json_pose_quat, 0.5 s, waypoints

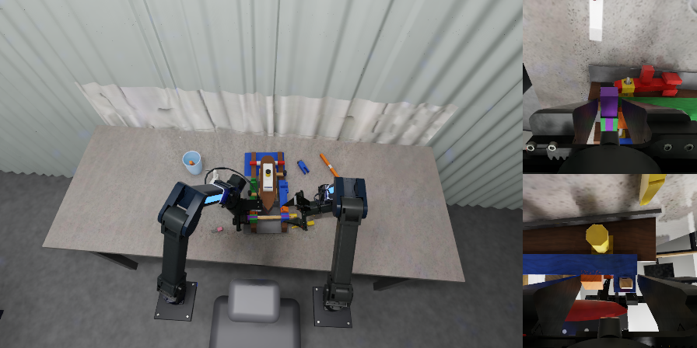R 329 -109 73, -9 92 -39, -99 -5 10, 69. L 301 54 76, -8 -34 -94, 99 8 -11, 31. Camera -82 -27 1173, 47 2 -88, 4 -100 0
{"right": {"position": [0.329, -0.109, 0.073], "rotation": [0.349, -0.585, 0.593, 0.429], "gripper": 0.069}, "left": {"position": [0.301, 0.054, 0.076], "rotation": [0.088, 0.661, 0.729, -0.155], "gripper": 0.031}}

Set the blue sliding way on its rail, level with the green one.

{"right": {"position": [0.333, -0.138, 0.112], "rotation": [0.352, -0.580, 0.594, 0.431], "gripper": 0.070}, "left": {"position": [0.309, 0.071, 0.120], "rotation": [0.095, 0.634, 0.754, -0.144], "gripper": 0.032}}
